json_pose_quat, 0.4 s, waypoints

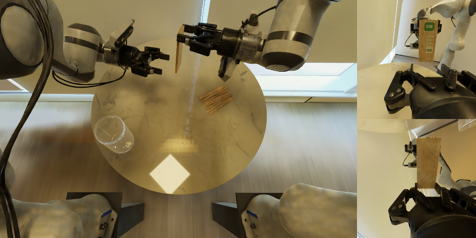R 513 -3 333, 26 97 1, -94 25 25, 60. L 498 51 211, -25 -97 0, -93 24 26, 88. Camera 68 7 718, 40 0 -92, 1 -100 0
{"right": {"position": [0.513, -0.003, 0.333], "rotation": [0.505, -0.354, 0.607, 0.502], "gripper": 0.060}, "left": {"position": [0.498, 0.051, 0.211], "rotation": [0.613, 0.502, -0.496, 0.355], "gripper": 0.088}}

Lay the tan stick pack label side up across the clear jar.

{"right": {"position": [0.513, -0.004, 0.334], "rotation": [0.503, -0.357, 0.608, 0.499], "gripper": 0.046}, "left": {"position": [0.487, 0.010, 0.220], "rotation": [0.606, 0.497, -0.508, 0.357]}}
